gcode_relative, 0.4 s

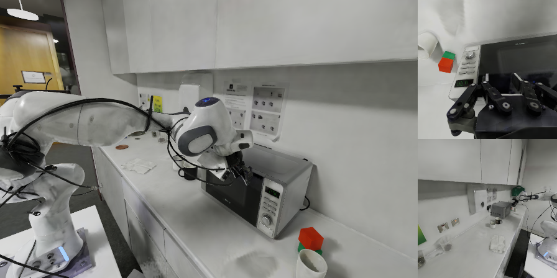R 577 -454 232, 50 -7 -86, 13 99 0, 54. Camera 97 -789 571, 64 71 -31, 75 -66 3

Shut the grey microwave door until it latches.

G91 G1 X-22.4 Y5.4 Z8.7 A-0.1 B0.1 C-0.2 S87.4
